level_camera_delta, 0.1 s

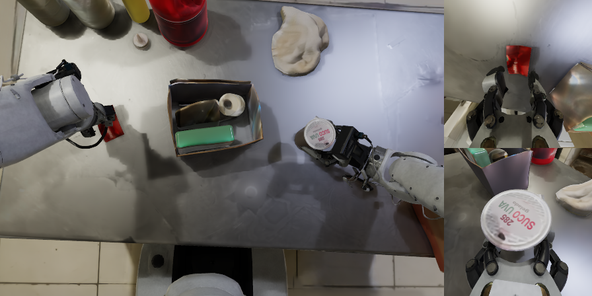R 239 803 104, -83 35 43, 47 3 88, 67. L -280 796 139, -4 100 8, 91 0 40, 45. Camera 861, 2 100 9, 100 -2 0

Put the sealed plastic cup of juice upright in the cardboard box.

R500500500500500500467 L500500500500500500501
